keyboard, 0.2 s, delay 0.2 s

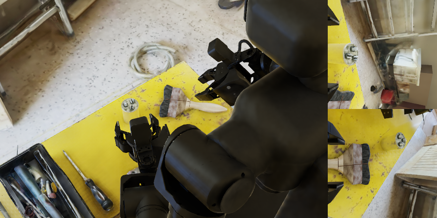R 109 1068 814, -71 69 12, 18 2 98, 59. L -90 1079 708, -24 25 94, 97 -1 25, 90. Camera 1168, 0 82 57, 100 0 0

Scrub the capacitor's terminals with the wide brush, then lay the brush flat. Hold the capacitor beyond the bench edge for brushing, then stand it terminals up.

esc
